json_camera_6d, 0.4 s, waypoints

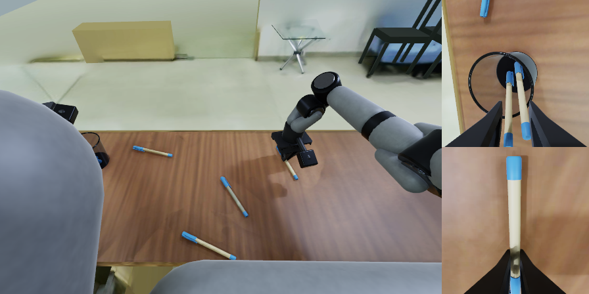R 207 34 701, 0 70 72, -97 17 -17, 8. L -410 -20 583, 26 48 84, -2 87 -49, 25. Base. Camera 538, 0 -70 -72
{"right": {"position": [0.207, 0.034, 0.701], "rotation": [0.244, 0.694, -0.677, -0.970, 0.172, -0.173], "gripper": 0.008}, "left": {"position": [-0.410, -0.020, 0.583], "rotation": [0.967, -0.108, -0.232, -0.020, 0.872, -0.489], "gripper": 0.025}, "base": [0.000, 0.000, 0.000]}

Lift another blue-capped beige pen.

{"right": {"position": [0.206, 0.030, 0.696], "rotation": [0.239, 0.694, -0.679, -0.971, 0.167, -0.171], "gripper": 0.000}, "left": {"position": [-0.411, -0.018, 0.582], "rotation": [0.967, -0.111, -0.230, -0.017, 0.870, -0.492], "gripper": 0.026}, "base": [0.000, 0.000, 0.000]}
